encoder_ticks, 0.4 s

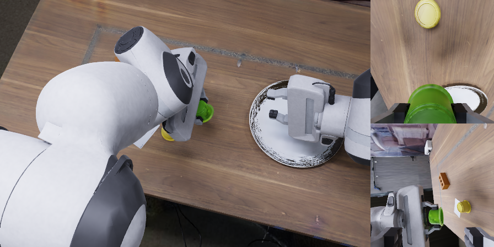R joints -64 52 75 -133 54 149 7, 512 -31 216, 9 96 -26, -11 -25 -96, 64. L joints -10 9 2 -137 -52 139 -11, 485 127 167, 1 -51 -86, 100 1 1, 40. Camera 76 66 1042, 38 9 -92, 24 -97 0
1321,2639,2901,530,2660,3738,2123,64,1935,2151,2066,487,1459,3635,1924,40

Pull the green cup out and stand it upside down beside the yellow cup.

1420,2432,2830,535,2588,3786,2317,65,1831,2222,2108,468,1763,3803,1634,37
